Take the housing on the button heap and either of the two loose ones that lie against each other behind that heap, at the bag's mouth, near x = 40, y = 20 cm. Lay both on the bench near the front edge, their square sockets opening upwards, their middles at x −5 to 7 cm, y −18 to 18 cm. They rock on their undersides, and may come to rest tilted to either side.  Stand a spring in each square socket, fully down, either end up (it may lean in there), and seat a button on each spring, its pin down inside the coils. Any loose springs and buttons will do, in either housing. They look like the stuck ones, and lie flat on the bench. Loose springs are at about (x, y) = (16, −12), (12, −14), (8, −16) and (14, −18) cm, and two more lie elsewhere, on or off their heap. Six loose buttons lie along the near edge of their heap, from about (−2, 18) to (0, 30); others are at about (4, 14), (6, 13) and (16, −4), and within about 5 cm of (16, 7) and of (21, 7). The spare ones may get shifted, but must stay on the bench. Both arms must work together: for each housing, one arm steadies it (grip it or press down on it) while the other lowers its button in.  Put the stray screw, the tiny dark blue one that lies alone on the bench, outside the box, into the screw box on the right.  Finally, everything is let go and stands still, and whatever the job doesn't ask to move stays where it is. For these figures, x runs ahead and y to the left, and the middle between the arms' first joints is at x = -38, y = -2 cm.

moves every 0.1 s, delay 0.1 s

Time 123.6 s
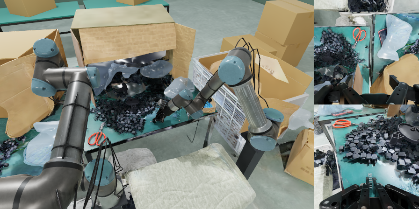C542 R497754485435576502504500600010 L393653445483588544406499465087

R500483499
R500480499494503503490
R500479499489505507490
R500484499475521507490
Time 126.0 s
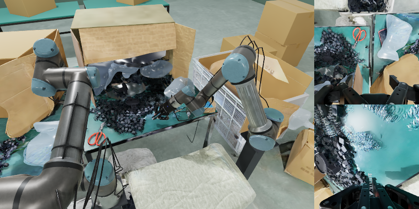C542 R498747485431572498554550433010 L393653445483588544406499465087

hold
hold
hold
hold
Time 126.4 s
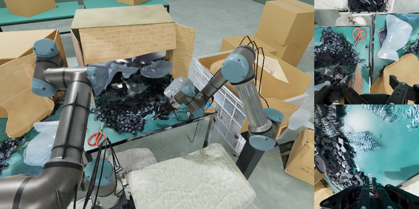C542 R498747485431572498554550433010 L393653445483588544406499465087

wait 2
R510492504495503500491
R536475511483512502491
R569454516468522504491
R596437515455532506491
R605432508450535508491
R592442501455532508490
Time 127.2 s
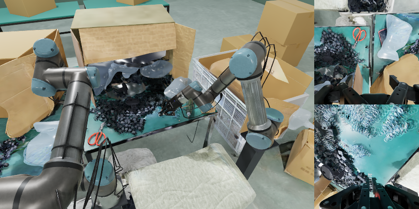C542 R511738488428569493542535416010 L393653445483588544406499465087

R565459497468523506490
R539475496480514504490
R520487498489507502490
R509493499495504501490
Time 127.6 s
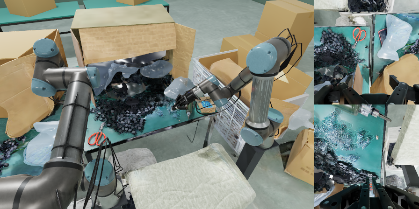C542 R529727488423563489521509403010 L393653445483588544406499465087

R504497500
R502498500
hold
hold
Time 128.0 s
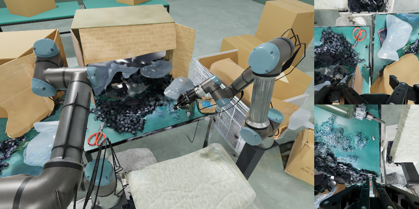C542 R531726488422562489518505402010 L393653445483588544406499465087

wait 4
L502503506
L506510522499500500500
L515523545497499500500
L527540572495498500500
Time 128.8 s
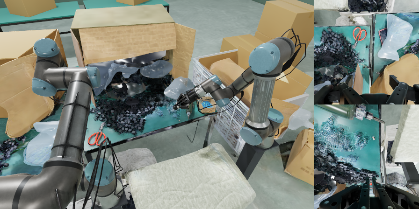C542 R531726488422562490518506402010 L394654447483588544406499465087

L544559596494498500500
L539552581495498500500
L555567592494498501500
L572583598494498502500
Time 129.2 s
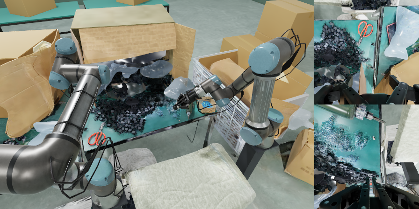C542 R531726488422562490518506402010 L402665466482590540407498464087

L561569578495498502500
L579587582495498503500
L561566558497499503500
L579584561497499504500
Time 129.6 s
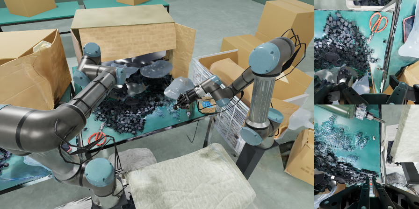C542 R531726488422562490518506402010 L418683487480591536408494462087

L594599559497499505500
L578582546498499505500
L588594541499499506500
L590597532500499506500
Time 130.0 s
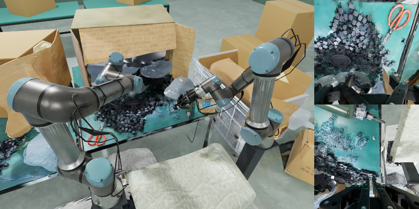C542 R531726488422562489518506402010 L435701499477591533408491462087

L571577522500500505500
L570577516500500505500
L561568510501500504500
L550556506501500503500
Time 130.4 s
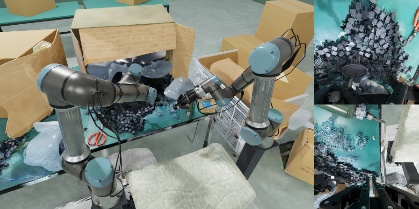C542 R531726488422562489518506402010 L456723507472590533409486461087

L535540503
L521525501
L511514500
L505507500
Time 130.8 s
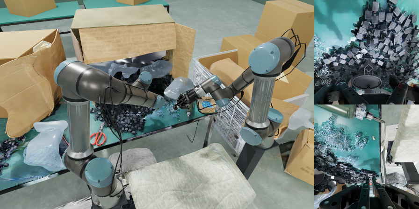C542 R531726488422562489518506402010 L466734508471589534409485461087

L502503500
hold
L498498500
L498498500
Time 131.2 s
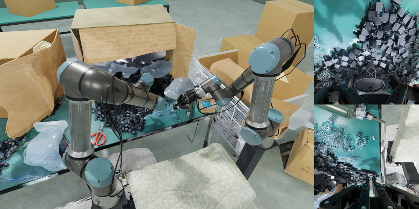C542 R531726488422562489518506402010 L467736508470589534409484461087

L498498500
L498498500
L498498500
L499498500
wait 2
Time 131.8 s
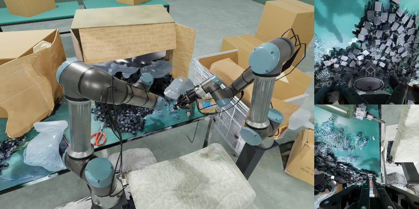C542 R531726488422562489518506402010 L466735508470589534409484461087

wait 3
L497512504
L490533511502500500500
L485544513
L486540511
L489529507
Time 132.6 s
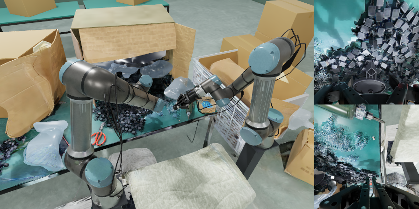C542 R531726488422562489518506402010 L465740510471589535409485461087

L493517504
L496510502
L497505501
L498503500
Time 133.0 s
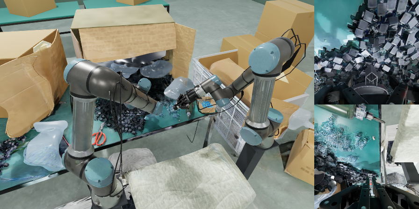C542 R531726488422562489518506402010 L463746512471589535409485461087

hold
hold
hold
hold
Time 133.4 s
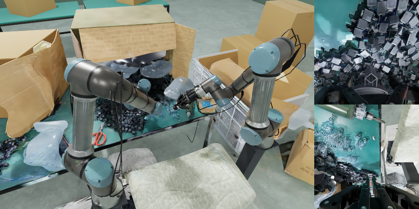C542 R531726488422562489518506402010 L463746512470589535409485461087

hold
hold
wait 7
L500500500501500500460
L500500500501500500460
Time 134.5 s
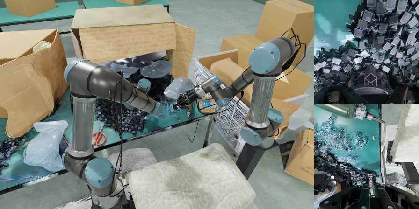C542 R531726488422562489518506402010 L463746511470589535409485461087

L500500500501500500460
hold
L500500500500500500460
L500500500500500500460
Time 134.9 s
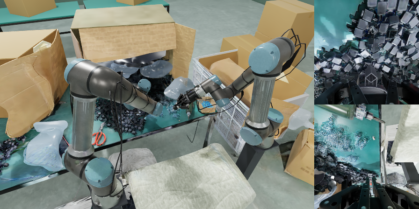C542 R531726488422562489518506402010 L463746511470588536409485461053

L500500500500500500460
L500500500500500500460
L500500500500500500463
L500500500500500500469
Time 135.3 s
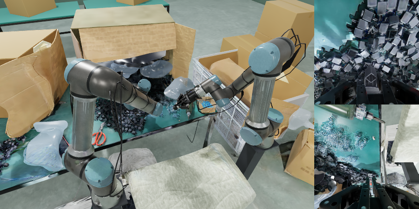C542 R531726488422562489518506402010 L463746511470588536409485461031

L500495500500500500469
L500490500500500500469
L500483500
L500477500
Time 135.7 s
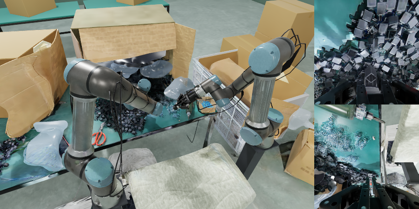C542 R531726488422562489518506402010 L463745511470588536409485461031

L500460501
L500446501
L500453501
L500464500
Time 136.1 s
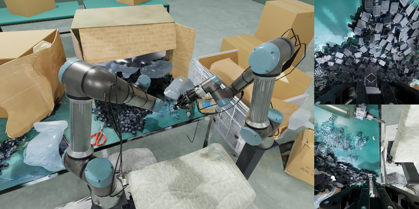C542 R531726488422562489518506402010 L463737511470588536409485461031

L500479500
L500489500
L500495500
L500497501
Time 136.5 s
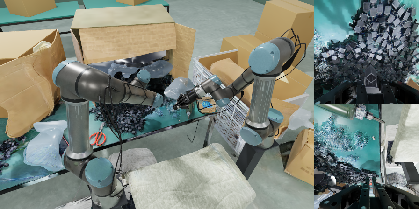C542 R531726488422562489518506402010 L463731511470588536409485461031

hold
hold
hold
hold
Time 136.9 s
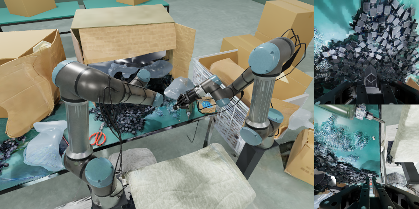C542 R531726488422562489518506402010 L463730511470588536409485461031

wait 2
L513506491500500499490
L545517468500501495490
L582531436500502492490
L607541406500502488490
L590535417500502490490
L584535410499502490490
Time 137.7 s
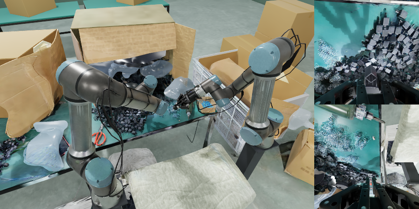C542 R531726488422562489518506402010 L479736499476590537408491462031

L564529423499501492490
L544521443499501494490
L527513463499500496490
L514507479
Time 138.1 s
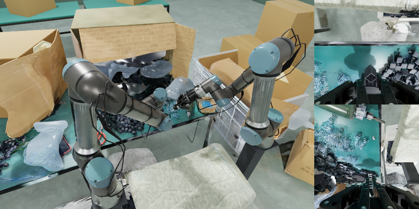C542 R531726488422562489518506402010 L495743481483592536407497463031

L507504489
L503502494
L502501497
hold
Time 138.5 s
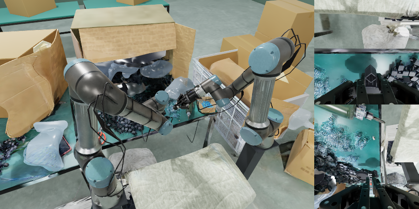C542 R531726488422562489518506402010 L498744477484592536407498463031

hold
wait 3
L499507501501500501490
L499520501502500501490
L499527501503500502490
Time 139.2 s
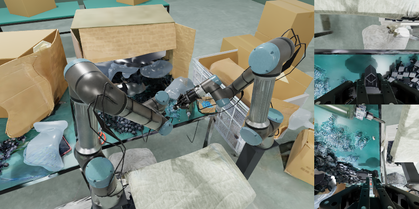C542 R531726488422562489518506402010 L498745477484592536407498463031

L499525500503500502490
L499518500
L499511500
L499506500
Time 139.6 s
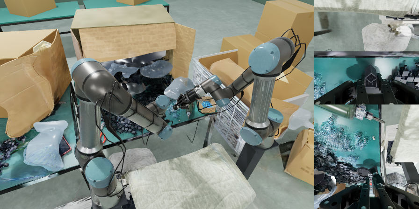C542 R531726488422562489518506402010 L498750477483591538407498463031

L499504500
L500502500
hold
hold
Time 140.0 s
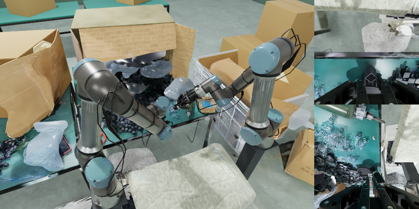C542 R531726488422562489518506402010 L498751477482591539407498463031

hold
hold
L500499499499500500519
L500499499499500500519
L500499499499500500519
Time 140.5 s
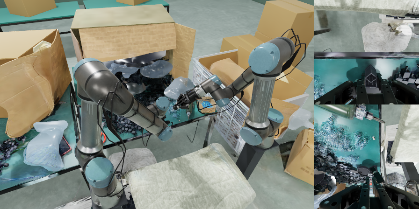C542 R531726488422562489518506402010 L498751477482590539407498463031

L500499499499500500519
L500499500500500500516
hold
hold
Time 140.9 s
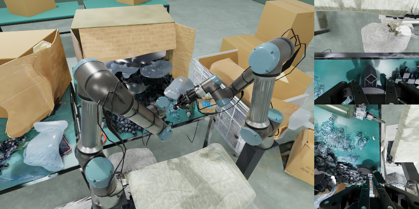C542 R531726488422562489518506402010 L498751477482591538407497463050

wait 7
L500495500
L500491500
L500483500
L500478500
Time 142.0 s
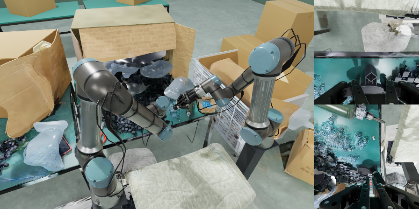C542 R531726488422562489518506402010 L498750477482591539407498463050

L500461499492502497477
L501447498485504495477
L501434497478505492477
L501425497474506491490
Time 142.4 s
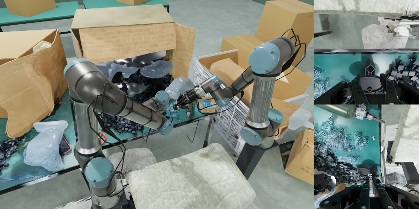C542 R531726488422562489518506402010 L498742477484593534407497464043

L500420497471507490490
L500417496470507489500
L500436497477506491500
L500455497485504494500
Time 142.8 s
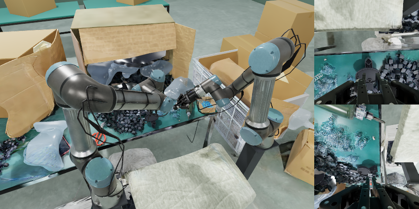C542 R531726488422562489518506402010 L498726477491598515405496469027

L500474498491502496500
L500487498496501498500
L500494499
L500497499
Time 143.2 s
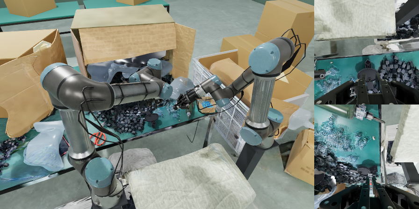C542 R531726488422562489518506402010 L498716476497600503404498473027

hold
hold
hold
hold
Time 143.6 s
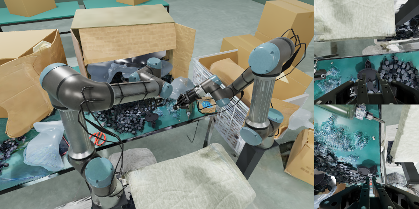C542 R531726488422562489518506402010 L498715476497600502404498473027

hold
L494511499495501501500
L479534496481501500500
L459562489463501497500
L443583483446498490500
L434591480437493480500
L437584481438488473500
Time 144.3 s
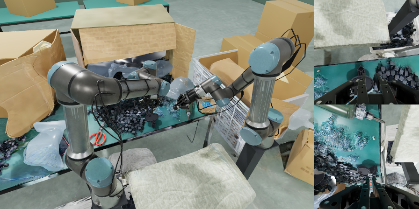C542 R531726488422562489518506402010 L490727474498597476403492475027

L450565486450485473500
L466542492466487479500
L480525496480491487500
L490513499490495493500
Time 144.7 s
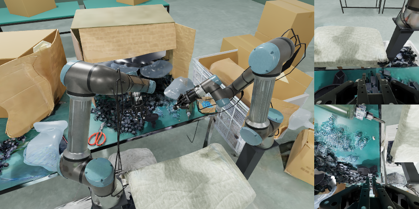C542 R531726488422562489518506402010 L477744471520576438405498468027

L495507499495498497500
L498503500498499498500
L499502500
hold
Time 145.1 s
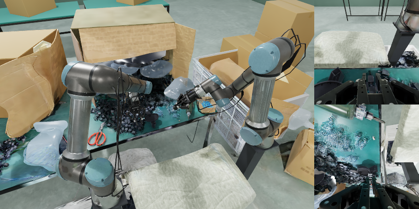C542 R531726488422562489518506402010 L475746470525571434406500465027

hold
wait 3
R498502500
R492507499500503498491
R484513498500506496491
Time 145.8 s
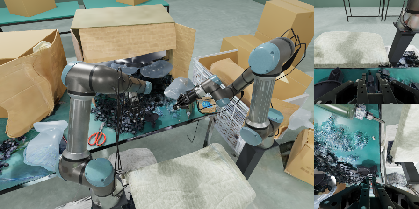C542 R531726488422562489518506402010 L475746470526571434406501465027

R473520497501511494491
R462525494501515494491
R453528491502520495491
R446527485502524498491
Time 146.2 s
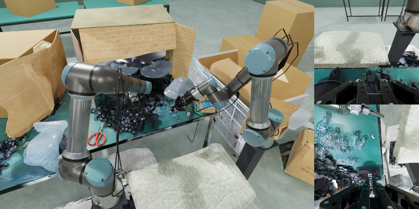C542 R525730487424565496511505401010 L475746471525571434406501465027

R442525479501527502491
R442520473500528507491
R446515468498528511491
R453511466497526513491
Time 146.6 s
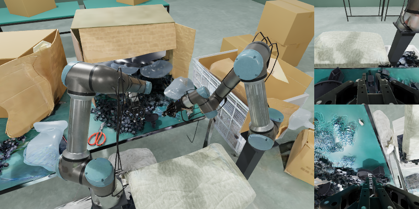C542 R514736484426566510493507401010 L475746470525571434406501465027

R462507468497522514491
R473504474497516512491
R483502482498510508491
R491501489499506505491
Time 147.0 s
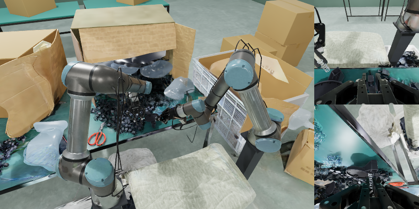C542 R502739476423558525470502404010 L475746470525571434406501465027

R495501494499503503491
R498501497
R499500499
R499500499
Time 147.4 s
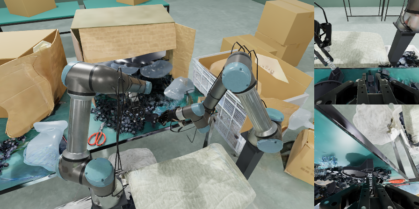C542 R501739474422556528467500406010 L475746470525571434406501465027

hold
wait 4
R500501501500500497491
R499502501500500495491
R498502501500500493491
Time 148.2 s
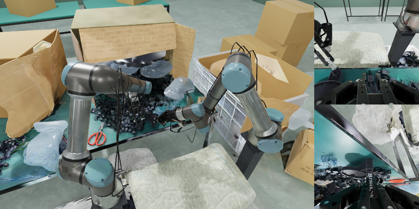C542 R500739473422556528467500406010 L475746470525571434406501465027

R498501500500500492491
R497501500500500492491
R497502500500500492491
R498501500500500493491
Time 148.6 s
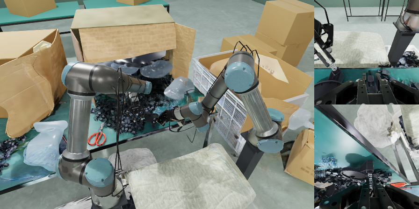C542 R500740474426561528467502406010 L475746470525571434406501465027

R498502500500501494491
R499502500501501495491
R499502500501500496491
R499502501
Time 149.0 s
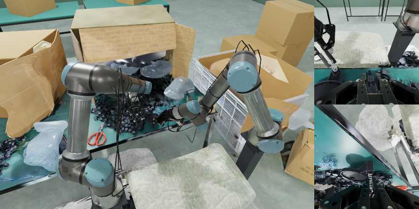C542 R499741474429565528466504406010 L475746470525571434406501465027

R499502501
R499502501500500498491
R499503500
R499504500500500497491
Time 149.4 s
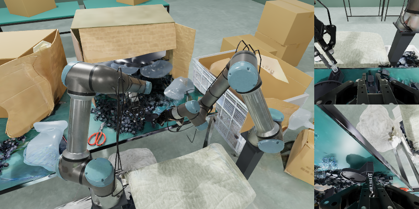C542 R499742474430566528467505406010 L475746470525571434406501465027

R500503500
R500503500
R500503500
R500503500
